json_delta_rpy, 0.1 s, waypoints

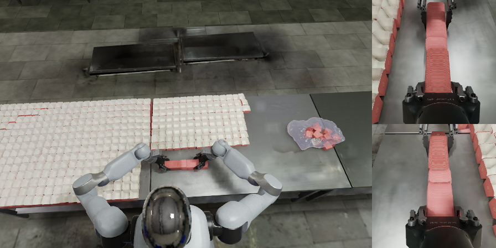R 441 -131 29, 0 53 -85, 100 0 0, 58. L 439 33 27, -1 -53 -85, -100 1 1, 58. Camera -86 -46 1451, 52 -3 -86, -5 -100 0

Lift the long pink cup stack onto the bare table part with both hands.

{"right": {"position": {"x": -1.1, "y": -1.7, "z": -1.0}, "rotation": {"roll": -0.4, "pitch": 0.4, "yaw": -0.6}, "grip": 0.78}, "left": {"position": {"x": 1.2, "y": 1.3, "z": -0.8}, "rotation": {"roll": 0.2, "pitch": -0.2, "yaw": 0.1}, "grip": 0.78}}
